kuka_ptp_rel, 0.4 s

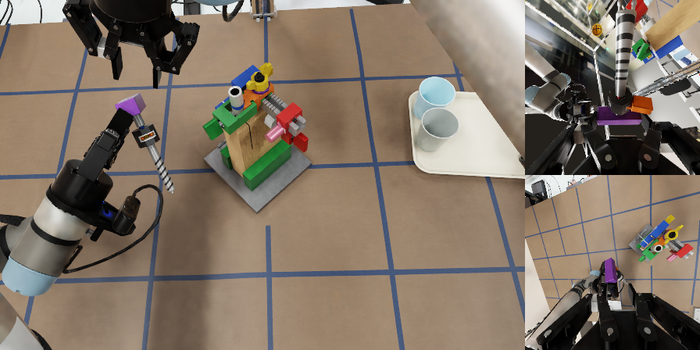R joints 121 -66 52 278 -76 38, 490 144 424, -3 27 -96, -12 -96 -27, 43. L joints -70 -127 -128 -242 39 89, 502 184 335, 68 -59 42, 64 21 -74, 81. Camera 170 -22 809, 41 3 -91, -2 -100 -4

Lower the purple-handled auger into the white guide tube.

R: PTP_REL {A1 1.66, A2 2.48, A3 -6.40, A4 2.00, A5 -7.55, A6 -21.72}
R: GRIP(43.5)
L: PTP_REL {A1 -3.69, A2 -0.82, A3 15.31, A4 2.82, A5 -0.59, A6 22.88}
L: GRIP(40.5)
